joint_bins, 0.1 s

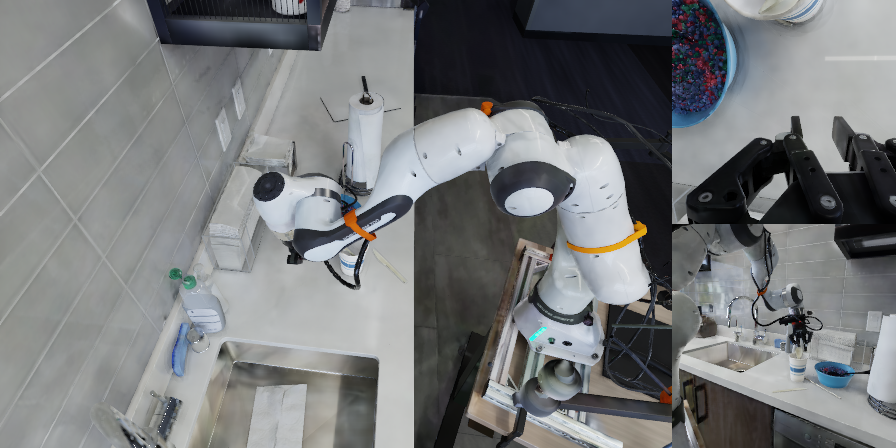R joints 27 31 -9 -96 -13 122 9, 632 166 276, 0 -29 -96, -31 91 -27, 32. Camera 245 708 1157, 31 -58 -76, -88 -47 0

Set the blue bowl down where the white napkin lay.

128 129 124 130 128 126 137 92
